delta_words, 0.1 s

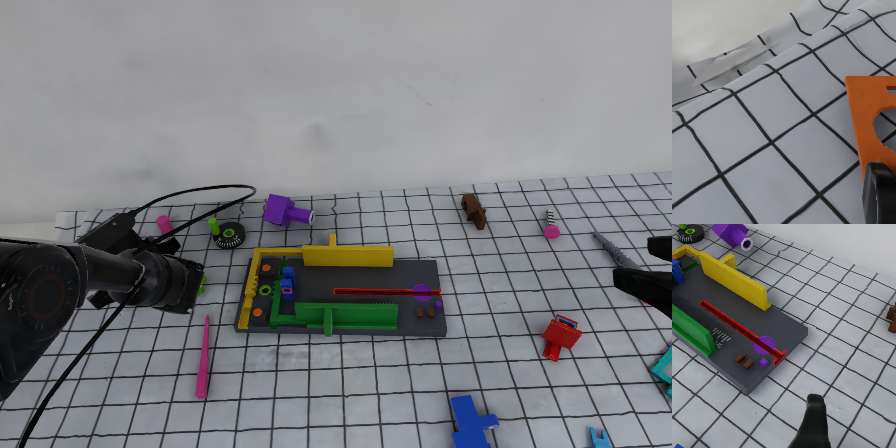R 301 341 261, -51 52 69, 80 0 59, 59. L -362 520 414, -68 50 53, 61 0 79, 10. Camera 577, -3 72 69, 100 4 0

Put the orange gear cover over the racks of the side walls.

R tipaway 0 open 1 L right 1 up 1 tipaway 0 close 10
